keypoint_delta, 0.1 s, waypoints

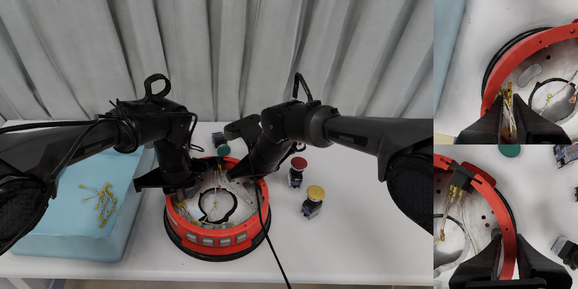R 83 491 454, -12 94 32, 88 -5 47, 18. L -79 487 397, 0 99 12, 95 -4 32, 12. Camera 552, 0 66 75, 100 1 0

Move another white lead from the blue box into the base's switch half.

R502503501507503497499504491 L491450489510491527520496529
